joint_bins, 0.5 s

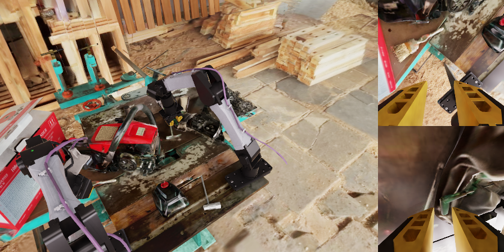R joints 20 132 105 -63 15 18, 428 -200 31, 8 -25 -97, 2 -97 25, 26. L joints 7 49 50 -79 16 51, 145 285 162, 23 -24 -94, -71 -71 0, 42. Camera -432 224 837, 65 -38 -66, -51 -86 0

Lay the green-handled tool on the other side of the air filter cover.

128 133 128 129 129 128 68 128 128 128 128 128 128 115
